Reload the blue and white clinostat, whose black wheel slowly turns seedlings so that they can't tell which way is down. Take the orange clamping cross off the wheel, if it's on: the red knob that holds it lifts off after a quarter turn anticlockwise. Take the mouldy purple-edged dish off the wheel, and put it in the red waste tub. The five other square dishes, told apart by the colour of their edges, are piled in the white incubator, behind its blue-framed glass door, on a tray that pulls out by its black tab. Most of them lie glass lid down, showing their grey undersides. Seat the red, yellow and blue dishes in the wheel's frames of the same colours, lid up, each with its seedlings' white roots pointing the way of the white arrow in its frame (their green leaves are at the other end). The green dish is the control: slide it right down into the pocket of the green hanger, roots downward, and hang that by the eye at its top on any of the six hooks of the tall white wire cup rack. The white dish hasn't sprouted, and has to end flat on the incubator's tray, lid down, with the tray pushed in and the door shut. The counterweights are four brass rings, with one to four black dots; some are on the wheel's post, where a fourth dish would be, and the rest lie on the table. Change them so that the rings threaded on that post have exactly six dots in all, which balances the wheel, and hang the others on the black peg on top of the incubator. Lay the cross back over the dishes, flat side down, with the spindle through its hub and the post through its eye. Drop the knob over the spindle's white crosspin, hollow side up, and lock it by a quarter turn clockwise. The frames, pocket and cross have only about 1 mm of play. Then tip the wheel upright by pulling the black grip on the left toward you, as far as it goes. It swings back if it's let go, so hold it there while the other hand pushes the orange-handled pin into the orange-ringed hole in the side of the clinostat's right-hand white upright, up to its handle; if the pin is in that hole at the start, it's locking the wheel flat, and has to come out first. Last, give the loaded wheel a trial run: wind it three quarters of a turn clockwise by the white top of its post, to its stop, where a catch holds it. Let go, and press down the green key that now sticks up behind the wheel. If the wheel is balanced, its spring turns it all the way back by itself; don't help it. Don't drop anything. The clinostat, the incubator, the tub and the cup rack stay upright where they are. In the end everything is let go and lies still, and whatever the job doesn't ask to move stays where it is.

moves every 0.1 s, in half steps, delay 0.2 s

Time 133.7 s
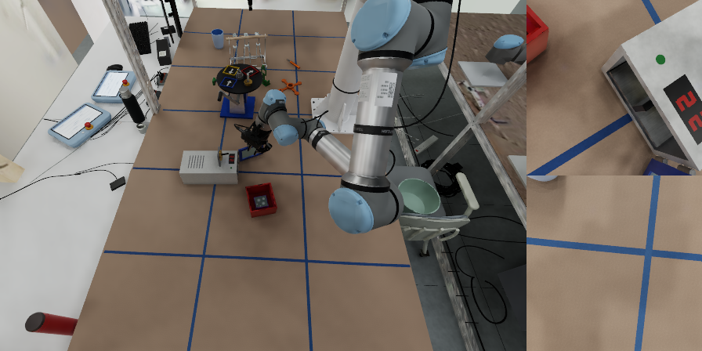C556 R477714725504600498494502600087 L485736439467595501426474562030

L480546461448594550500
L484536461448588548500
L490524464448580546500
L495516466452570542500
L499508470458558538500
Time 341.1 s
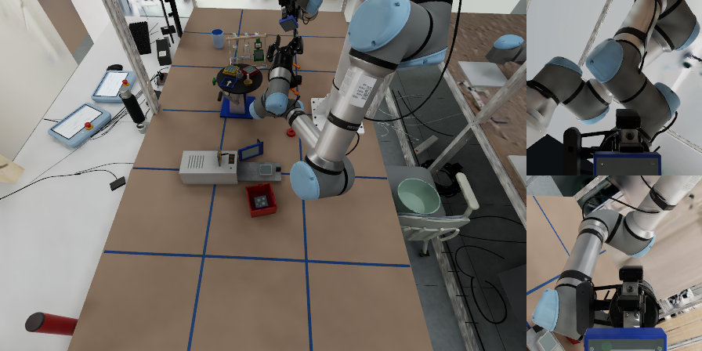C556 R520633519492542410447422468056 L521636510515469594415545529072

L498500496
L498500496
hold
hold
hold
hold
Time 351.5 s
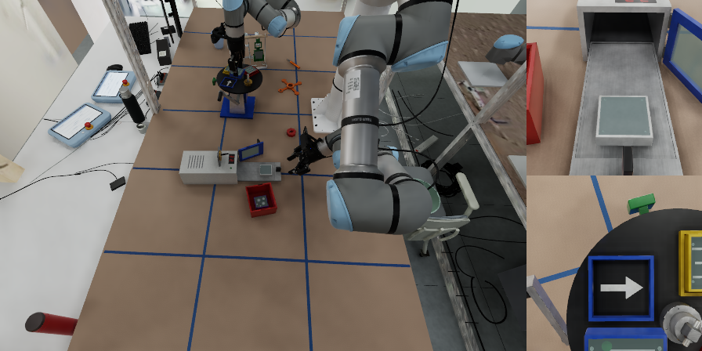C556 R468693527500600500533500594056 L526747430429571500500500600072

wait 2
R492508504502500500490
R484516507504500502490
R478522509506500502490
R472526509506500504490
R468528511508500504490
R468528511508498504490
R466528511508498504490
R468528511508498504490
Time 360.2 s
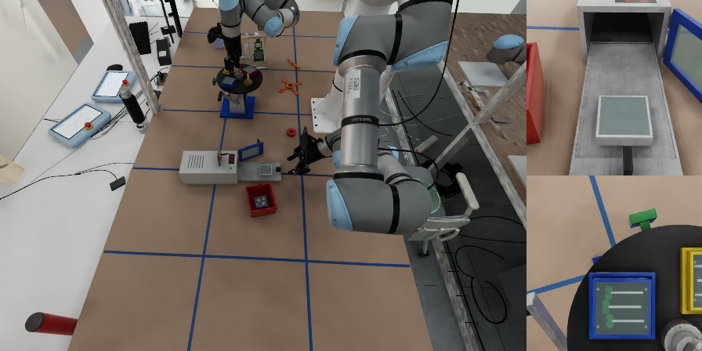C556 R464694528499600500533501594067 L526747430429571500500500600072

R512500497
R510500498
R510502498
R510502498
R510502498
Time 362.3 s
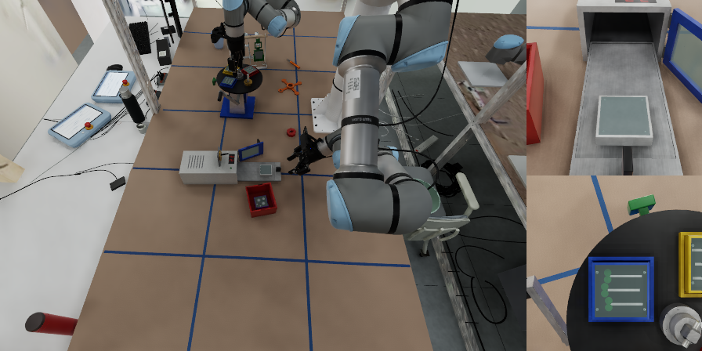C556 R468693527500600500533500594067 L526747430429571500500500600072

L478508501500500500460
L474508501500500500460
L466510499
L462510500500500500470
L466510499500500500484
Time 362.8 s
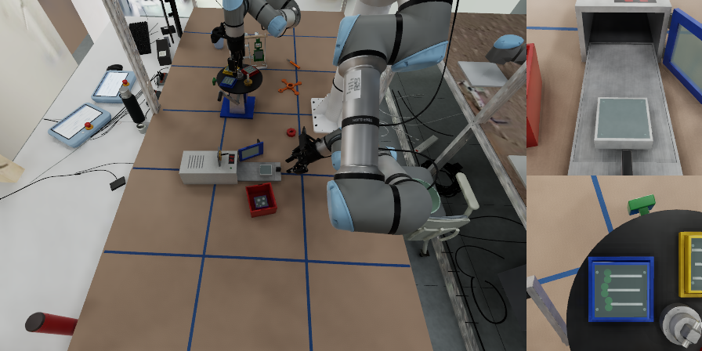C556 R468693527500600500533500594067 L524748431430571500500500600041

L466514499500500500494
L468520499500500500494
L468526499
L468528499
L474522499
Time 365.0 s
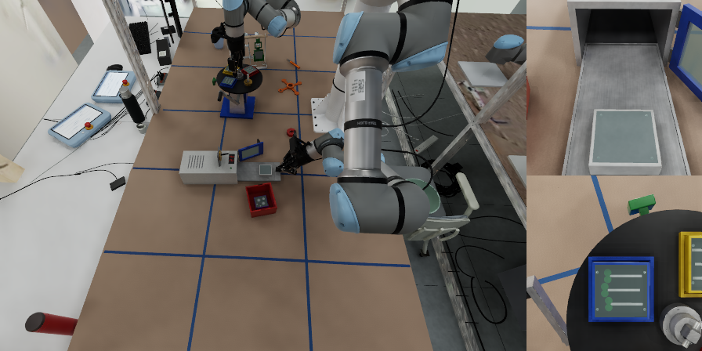C556 R468693527500600500533500594067 L515753431430571500500500600009

L452500500
L452500500
L460500500
L460500500
L458500500
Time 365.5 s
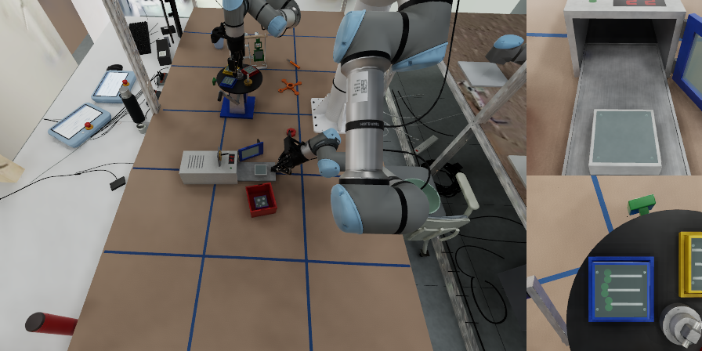C556 R468693527500600500533500594067 L509753431430571500500500600009

L456500500
L452500500
L450500500
L450500500
L460500500
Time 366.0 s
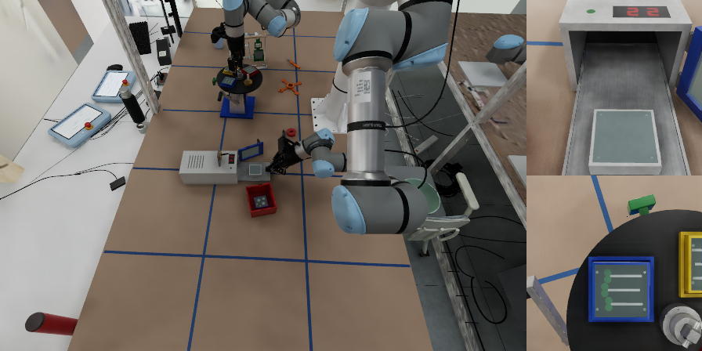C556 R468693527500600500533500594067 L502753431430571500500500600009

L460500500
L458500500
L454500500
L452500500
L450500500
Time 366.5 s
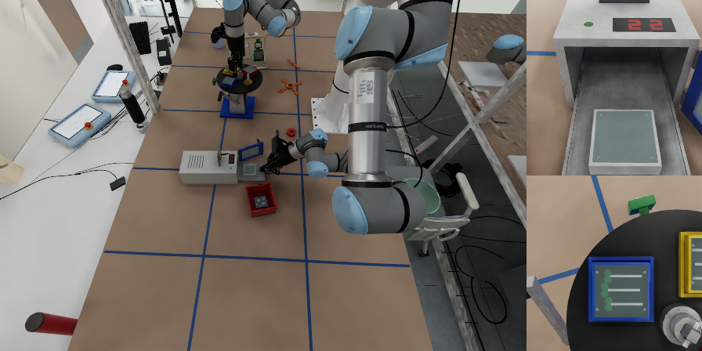C556 R468693527500600500533500594067 L496753430430571500500500600009

L450500500
L460500500
L460500500
L458500500
L456500500
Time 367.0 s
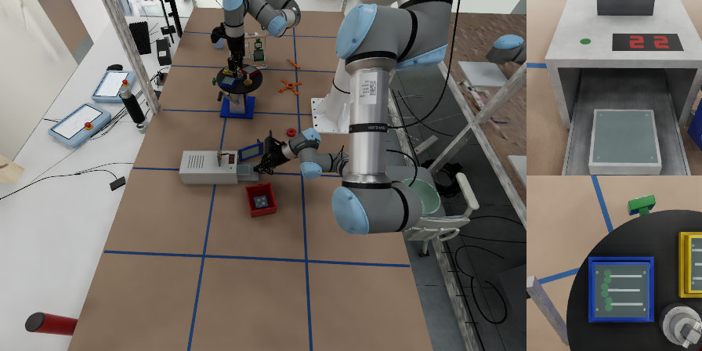C556 R468693527500600500533500594067 L489753430430571500500500600009

L452500500
L450500500
L450500500
L460500500
L460500500
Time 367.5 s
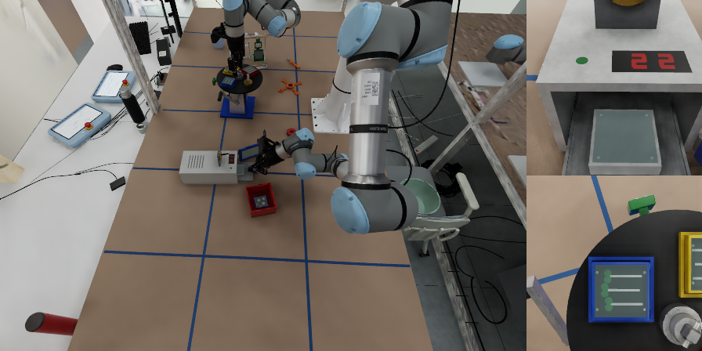C556 R468693527500600500533500594067 L482753430430571500500500600009

L458500500
L456500500
L452500500
L450500500
L450500500
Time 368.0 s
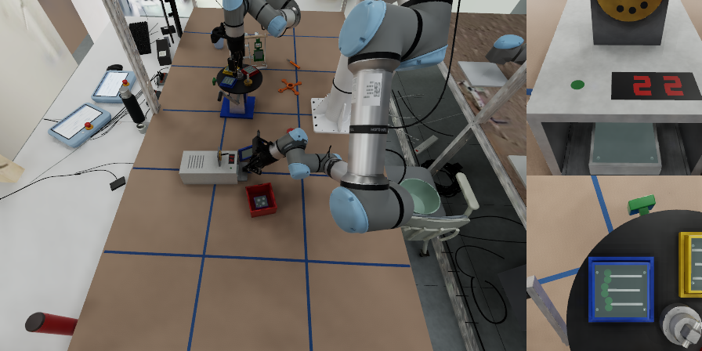C556 R468693527500600500533500594067 L476753430430571500500500600009

L460500500
L466500499
L472500499
L476500501
L478500501
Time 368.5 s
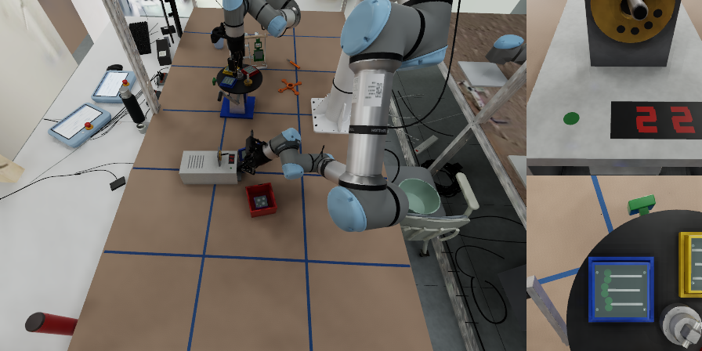C556 R468693527500600500533500594067 L470753430430571500500500600009

L482500501
L486500501
L488500501
L490500500
L492500500
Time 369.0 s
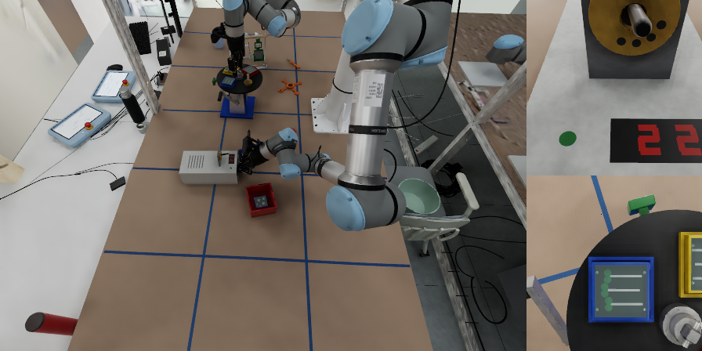C556 R468693527500600500533500594067 L467753430430571500500500600009

L492500500
L494500500
L496500500
hold
hold
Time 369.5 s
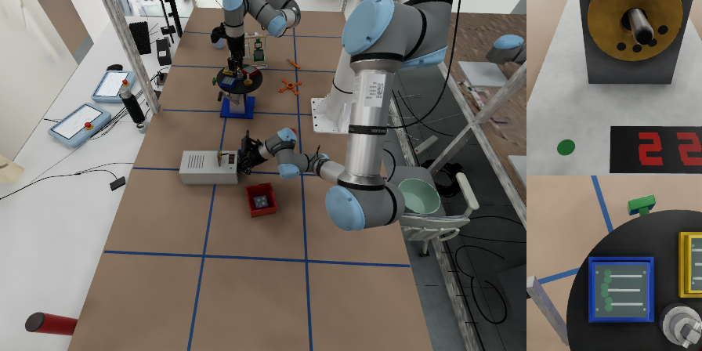C556 R468693527500600500533500594067 L466753430430571500500500600009

L498500500500500500517
L498500500500500500517
L500500500500500500517
L500500500500500500517
L500498500500500502506
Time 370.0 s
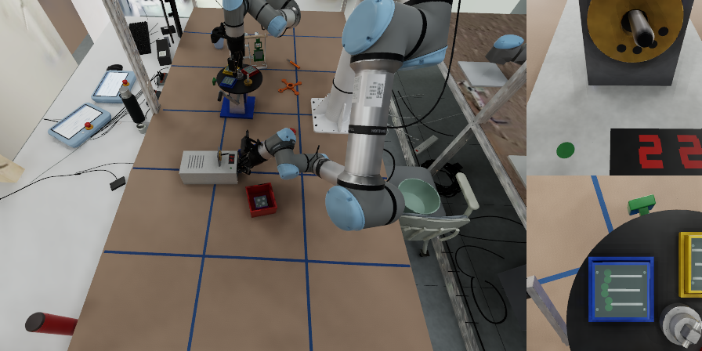C556 R468693527500600500533500594067 L466753430430571500500500600019

hold
hold
hold
hold
hold
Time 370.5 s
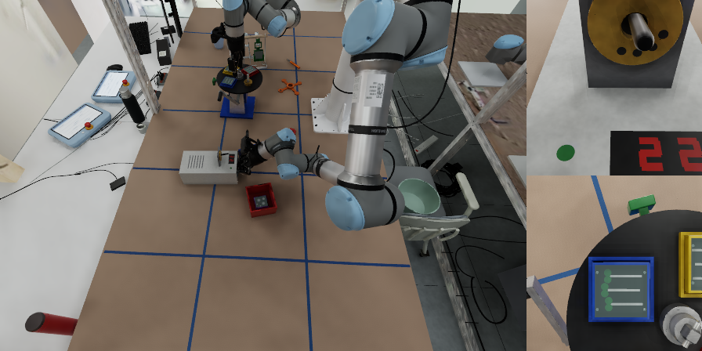C556 R468693527500600500533500594067 L465753431429570500500500600026

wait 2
L510494500
L520486499
L524482501
L530478501
L532476501
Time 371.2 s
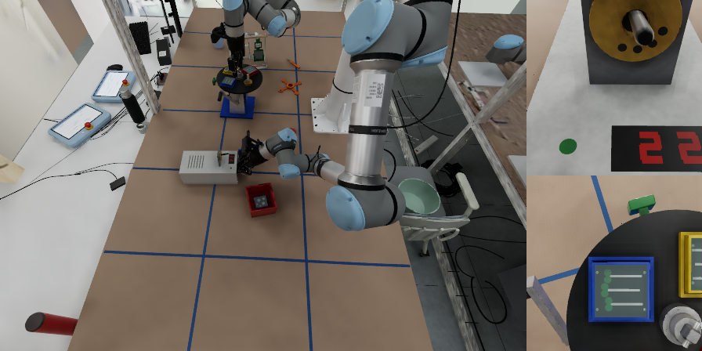C556 R468693527500600500533500594067 L467752430429570500500500600026

L532478501
L534476501
L534474501
L532476501
L534474501
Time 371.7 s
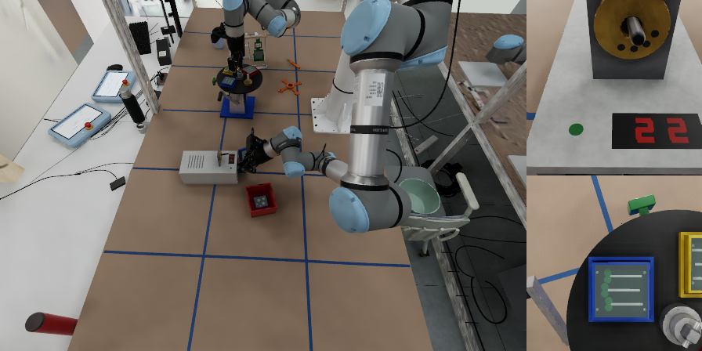C556 R468693527500600500533500594067 L472749430429571500500500600026

L534474501
L532476501
L524482501
L516488501
L508492502
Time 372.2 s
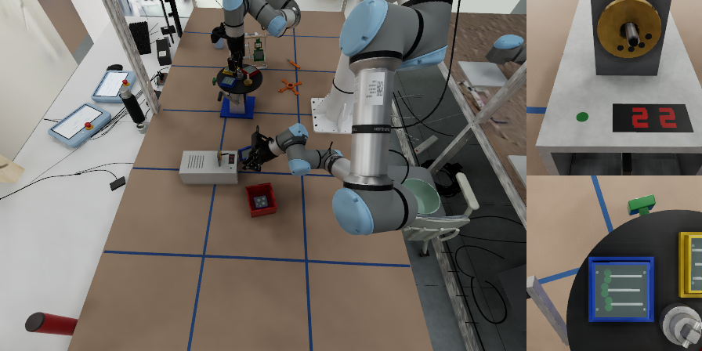C556 R468693527500600500533500594067 L477746430429571500500500600026

L504496502
hold
hold
hold
hold
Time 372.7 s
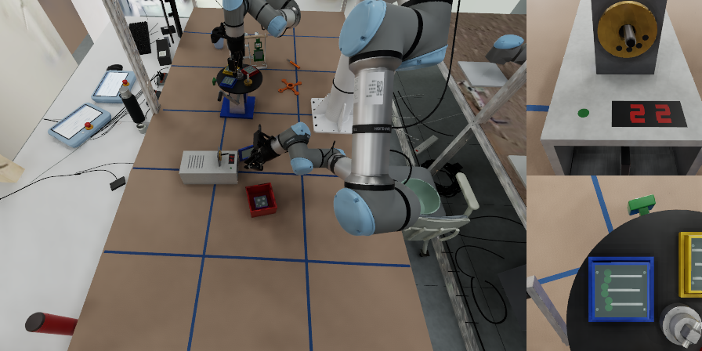C556 R468693527500600500533500594067 L478745430429570500500500600026

L496500502500500498500
L492498506500498492500
L489492512497498482500
L485482521497496472500
L483470529498496462500
L485456533500494454500
L492440536502494450500
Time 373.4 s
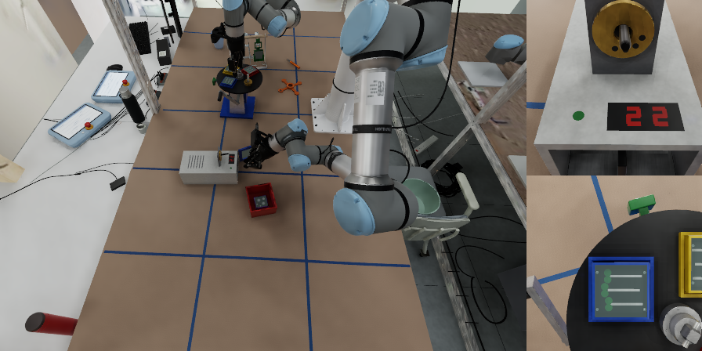C556 R468693527500600500533500594067 L477744432435576498499501600026

L498426536504492448500
L504416536508492450500
L509412534508492454500
L511416530510494460500
L511432524509496470500
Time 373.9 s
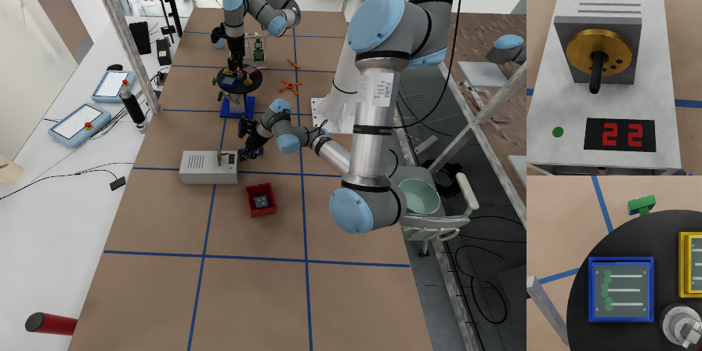C556 R468693527500600500533500594067 L476734437457590498496501600026

L509452516507498480500
L504470510503498488500
L502484506
L500492504
L498496502
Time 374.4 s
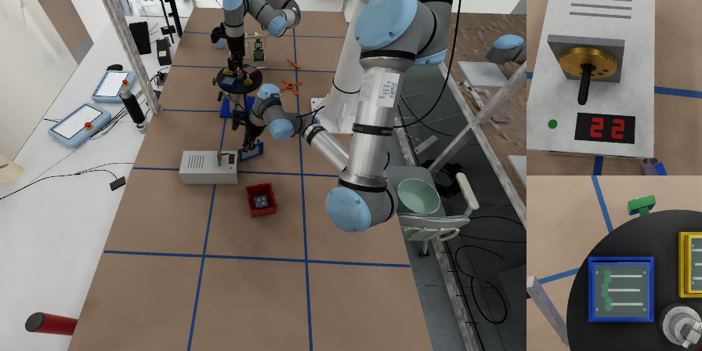C556 R468693527500600500533500594067 L478727440469595500494498600026

hold
hold
hold
hold
hold
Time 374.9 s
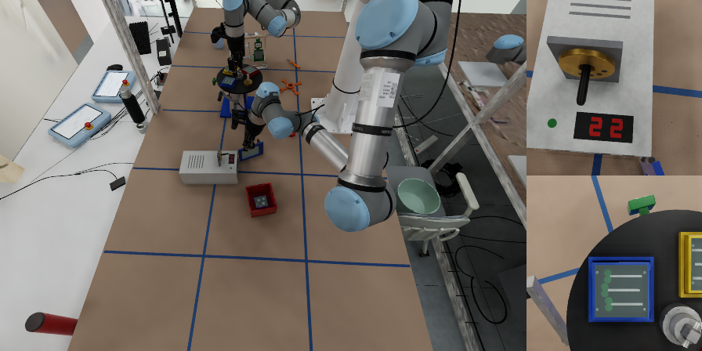C556 R468693527500600500533500594067 L478726440470595500493498600026

L503520520500504490500
L513554572497508466500
L523574627496514442500
L526568645497514436500
L521548619500510448500
L515526581500506464500
L508512546501502480500
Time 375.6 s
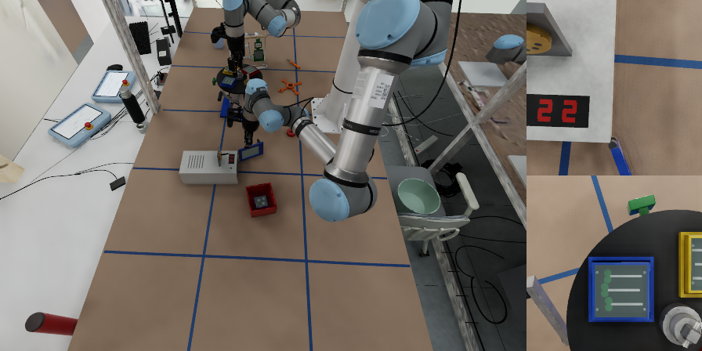C556 R468693527500600500533500594067 L480734454491600500499500600026

L505506522500502490500
L502504510
L500502504
hold
hold
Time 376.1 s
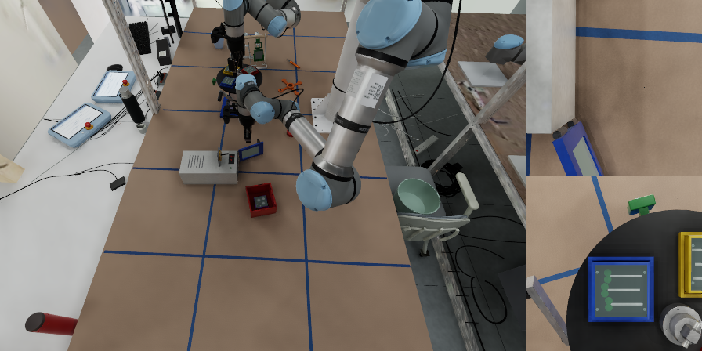C556 R468693527500600500533500594067 L481736460500600500500500600026

hold
hold
hold
L500508498500498500474
L500516498500498500474
L502524500500498500474
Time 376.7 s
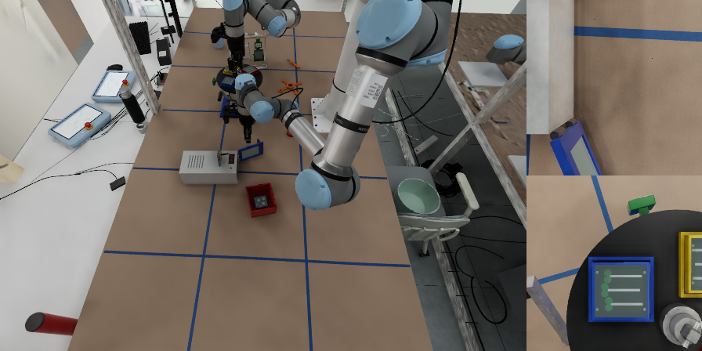C556 R468693527500600500533500594067 L481736460500600500500500600026

L502530500
L504534502500500500490
L504534500
L504536500
L504536500
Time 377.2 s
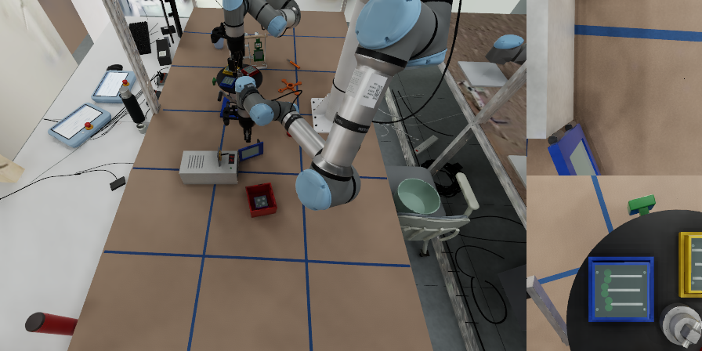C556 R468693527500600500533500594067 L481739460500600500499500600000

L512528491
L519520483
L523512481
L525506475
L527502471
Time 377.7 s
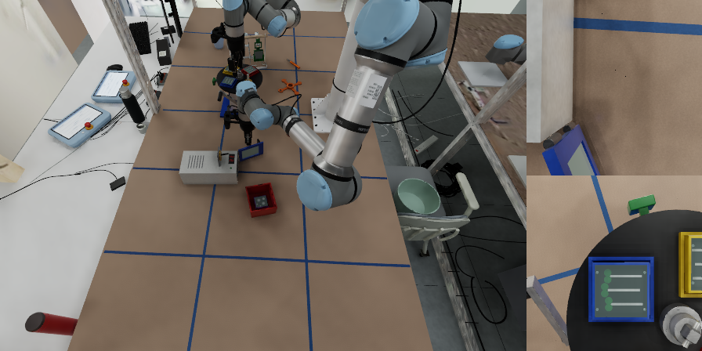C556 R468693527500600500533500594067 L482743458500600500499500600000

L525502471
L523502467
L520500463
L519500467
L516500463
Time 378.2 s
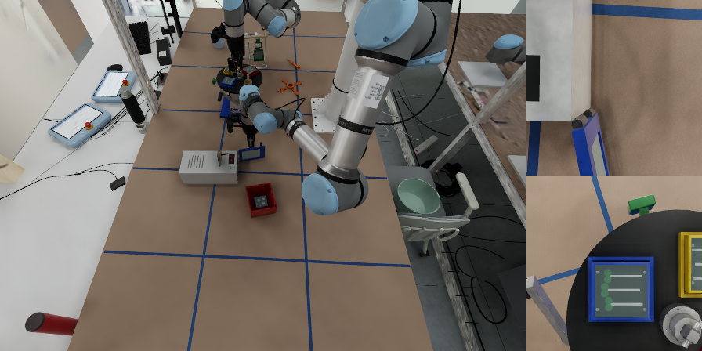C556 R468693527500600500533500594067 L485744453500600500499500600000

L512500461
L508500464
L504498460
L502498458
L500498462
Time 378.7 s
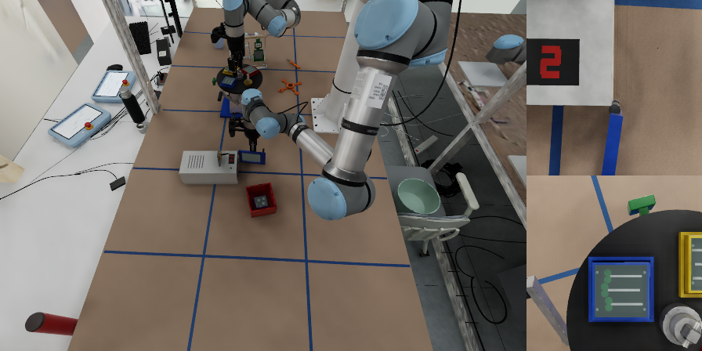C556 R468693527500600500533500594067 L487744448500600500500500600000

L496498460
L494498460
L492498464
L488500462
L484500461
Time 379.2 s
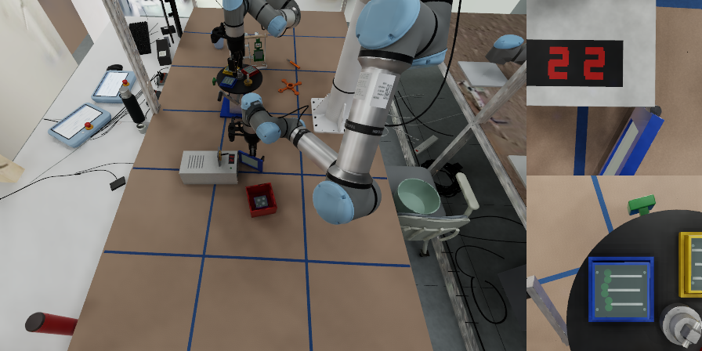C556 R468693527500600500533500594067 L487744442500600500500500600000

L484500465
L480500465
L476500465
L477500469
L473502469
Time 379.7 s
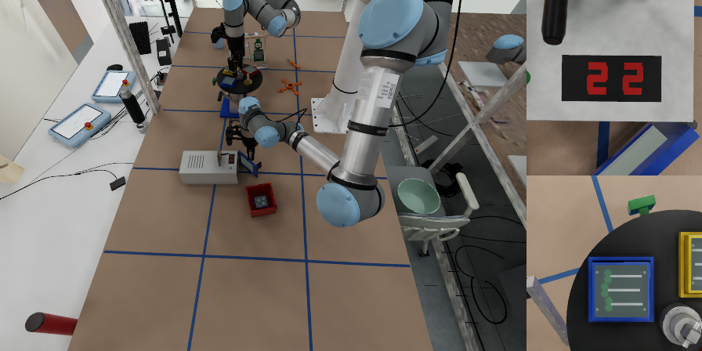C556 R468693527500600500533500594067 L484744436500600500500500600000

L471502469
L471502473
L467500475
L463500478
L465498481
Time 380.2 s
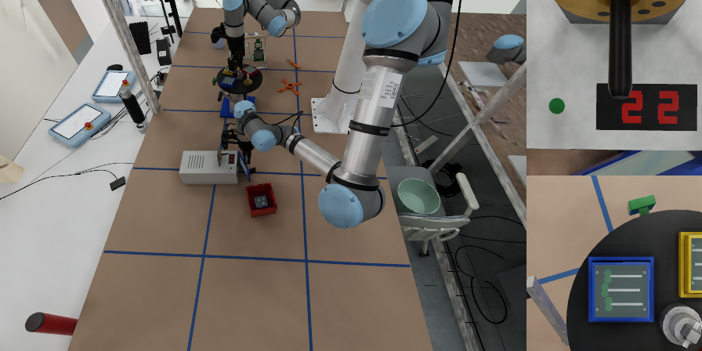C556 R468693527500600500533500594067 L480744432500600500500500600000

L469500485
L474500491
L478500493
L478500495
L484498497
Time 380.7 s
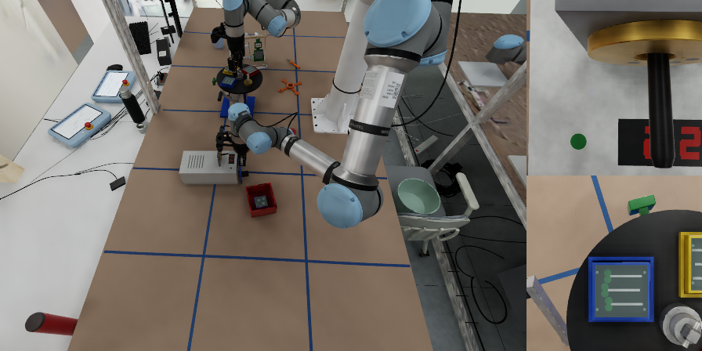C556 R468693527500600500533500594067 L475744429500600500500500600000

L490498498
L494498500
L496500500
L506494500
L514490499
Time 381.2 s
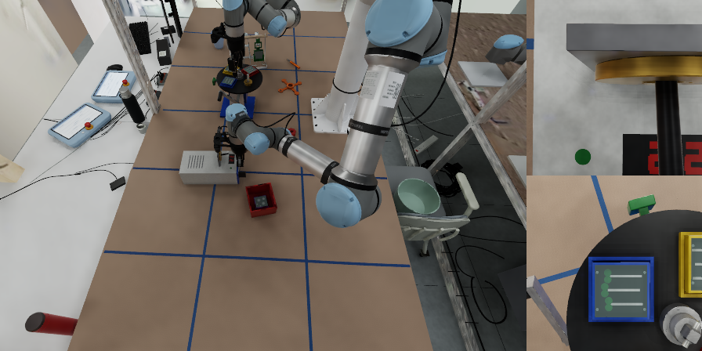C556 R468693527500600500533500594067 L474744429501600500500500600000

L520488501
L522478501
L524470501
L518472503
L518466501
L516462501
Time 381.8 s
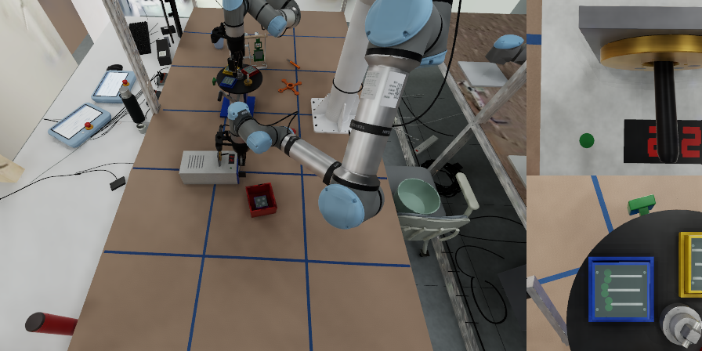C556 R468693527500600500533500594067 L476741429500600500499500600000

L514466501
L514462501
L514460501
L512466501
L508474500
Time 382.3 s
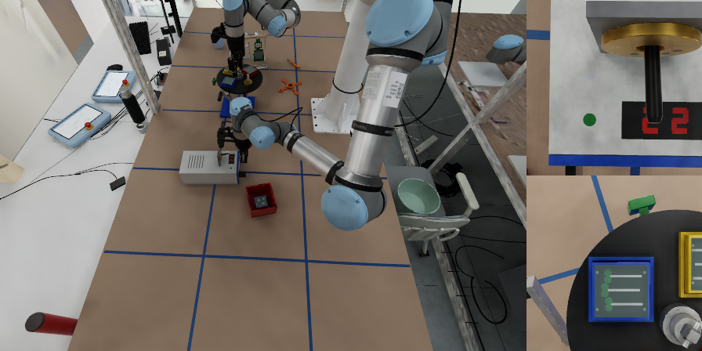C556 R468693527500600500533500594067 L478736429500600500500500600000

L506484500
L504490500
L502496500
hold
hold
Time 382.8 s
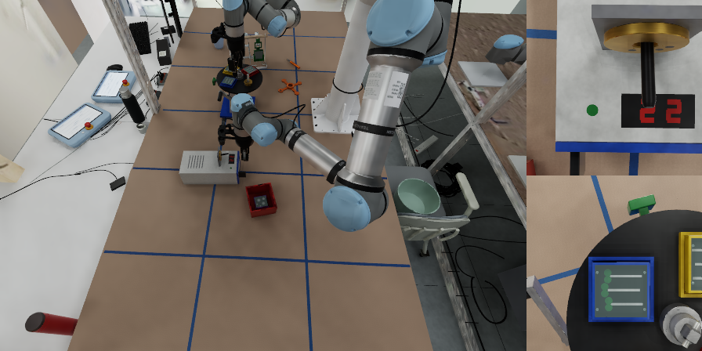C556 R468693527500600500533500594067 L479733429500600500500500600000

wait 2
R516504501498502500500
R556510506496510502500
R611518513490520502500
R665522527486530503500
R700516540482538503500
R704506549480538501500
R674498547482534501500
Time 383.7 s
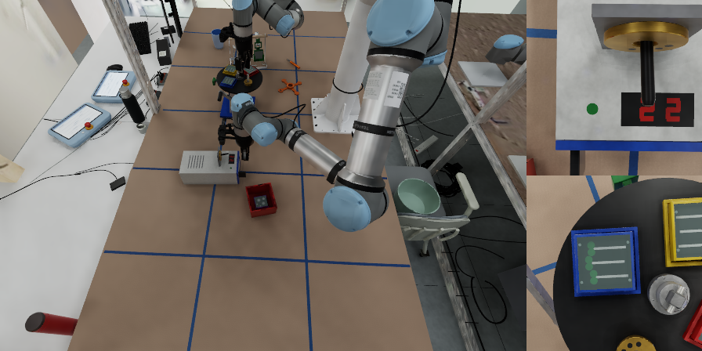C556 R481695528498600495541505591067 L479733429500600500500500600000

R622496535488524501500
R575496523492514500500
R541500512496508500500
R520500507
R510502504
